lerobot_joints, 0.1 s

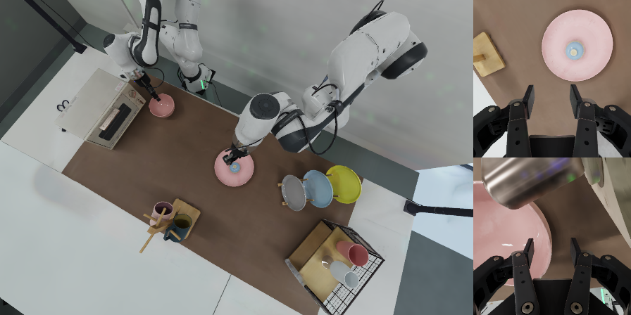R joints -10 -43 -18 -173 1 131 4, 275 -480 56, 9 22 -97, -44 -87 -23, 52. L joints -29 -21 -6 -125 -1 120 85, 446 145 289, 24 -11 -96, -87 42 -27, 48. Camera 570 216 967, -19 -10 -98, -46 89 0
{"right_j1.pos": -9.8, "right_j2.pos": -42.6, "right_j3.pos": -18.3, "right_j4.pos": -172.9, "right_j5.pos": 0.9, "right_j6.pos": 131.4, "right_j7.pos": 4.2, "right_grip.pos": 59, "left_j1.pos": -29.1, "left_j2.pos": -20.6, "left_j3.pos": -6.0, "left_j4.pos": -124.7, "left_j5.pos": -1.1, "left_j6.pos": 120.1, "left_j7.pos": 84.6, "left_grip.pos": 55}

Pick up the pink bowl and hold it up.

{"right_j1.pos": -9.0, "right_j2.pos": -43.2, "right_j3.pos": -18.4, "right_j4.pos": -174.2, "right_j5.pos": 2.1, "right_j6.pos": 133.5, "right_j7.pos": 5.0, "right_grip.pos": 13, "left_j1.pos": -29.1, "left_j2.pos": -20.6, "left_j3.pos": -6.0, "left_j4.pos": -124.7, "left_j5.pos": -1.1, "left_j6.pos": 120.1, "left_j7.pos": 84.6, "left_grip.pos": 56}
